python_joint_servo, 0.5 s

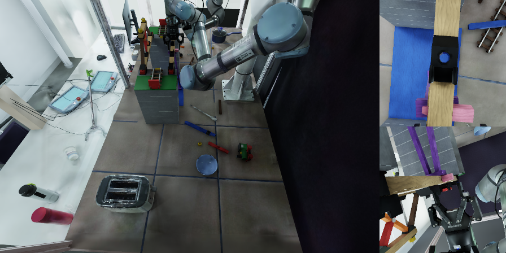R joints 55 -65 90 25 116 -124, 511 -170 464, 21 98 3, -94 19 28, 44. L joints -49 -160 -91 -54 -122 28, 537 21 389, 0 0 -100, -99 -15 0, 70. Camera 384 1118 1019, 2 -57 -82, -100 -5 1
right.servo_j([0.966, -1.130, 1.563, 0.434, 2.031, -2.160])
right.gripper.move(0.044)
left.servo_j([-0.848, -2.799, -1.591, -0.943, -2.124, 0.493])
left.gripper.move(0.070)

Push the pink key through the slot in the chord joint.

left.servo_j([-0.841, -2.785, -1.585, -0.963, -2.121, 0.486])
left.gripper.move(0.071)
